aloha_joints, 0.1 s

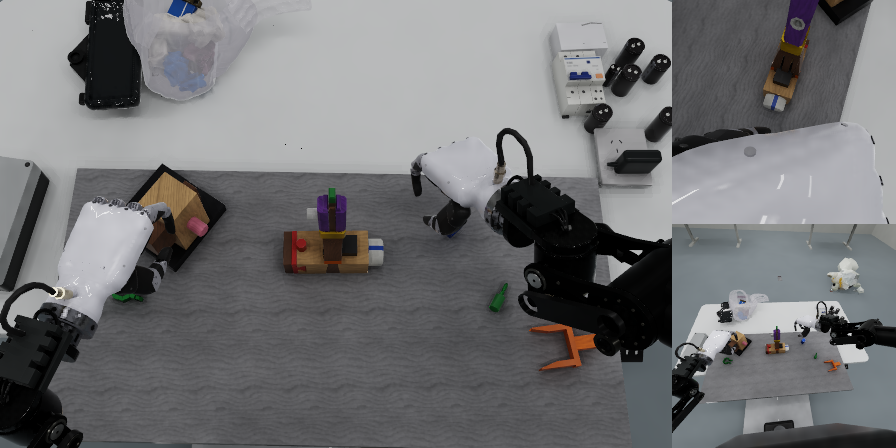R joints 88 -31 -23 80 -61 -2 -14, 488 -99 174, -9 56 -82, 94 33 12, 28, tips -56 113 185, -63 166 204, -63 120 151, -83 124 141, -103 129 132. L joints 0 28 -71 -109 132 -9 12, 419 207 214, 33 -56 -76, 88 -11 46, 15, tips 37 118 187, 39 172 198, 43 127 147, 64 131 139, 85 135 132. Camera 150 3 977, 36 1 -93, 2 -100 0
[-0.001, 0.480, -1.242, -1.910, 2.308, -0.155, 0.215, 0.17, 0.037, 0.118, 0.187, 0.039, 0.172, 0.198, 0.043, 0.127, 0.147, 0.064, 0.131, 0.139, 0.085, 0.135, 0.132, 1.539, -0.542, -0.405, 1.400, -1.062, -0.037, -0.253, 0.30, -0.056, 0.113, 0.185, -0.063, 0.166, 0.204, -0.063, 0.120, 0.151, -0.083, 0.124, 0.141, -0.103, 0.129, 0.132]

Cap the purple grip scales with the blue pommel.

[0.102, 0.570, -1.232, -1.870, 2.362, 0.038, 0.151, 0.22, 0.037, 0.119, 0.187, 0.039, 0.171, 0.198, 0.043, 0.127, 0.147, 0.064, 0.131, 0.139, 0.085, 0.135, 0.132, 1.546, -0.515, -0.448, 1.365, -1.140, -0.024, -0.230, 0.29, -0.056, 0.114, 0.185, -0.063, 0.166, 0.204, -0.063, 0.120, 0.151, -0.083, 0.124, 0.141, -0.103, 0.129, 0.132]
